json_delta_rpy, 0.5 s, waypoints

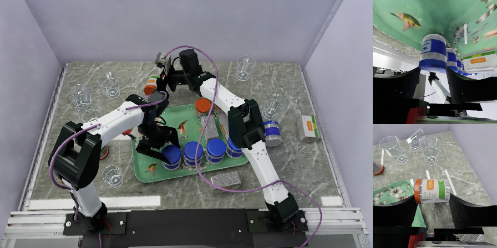R 525 118 97, 22 91 -35, 97 -24 -1, 77. L 219 55 94, -17 -29 -94, 89 -46 -2, 70. Camera -180 23 962, 51 -2 -86, -2 -100 2

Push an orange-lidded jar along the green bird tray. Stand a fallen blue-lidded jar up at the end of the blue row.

{"right": {"position": {"x": -5.1, "y": -3.0, "z": -39.5}, "rotation": {"roll": -1.5, "pitch": 2.5, "yaw": 0.0}, "grip": 0.41}, "left": {"position": {"x": -0.1, "y": 0.7, "z": 0.4}, "rotation": {"roll": -0.1, "pitch": -0.3, "yaw": 0.1}, "grip": 1.00}}
